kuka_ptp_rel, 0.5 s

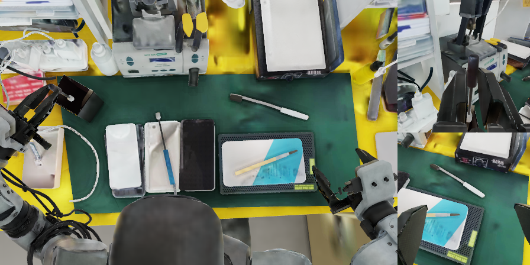R joints 11 -37 -68 -49 15 74 83, 171 -277 183, 74 32 -59, 38 -93 -4, 82. L joints -17 33 52 -29 -24 52 -71, 272 227 223, 79 -62 -6, -62 -79 -1, 10. Camera 134 -5 854, 12 -3 -99, 3 -100 3

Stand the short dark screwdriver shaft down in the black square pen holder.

L: PTP_REL {A1 5.96, A2 -9.17, A3 -4.61, A4 8.51, A5 6.02, A6 -19.62, A7 -3.38}
L: GRIP(0.0)
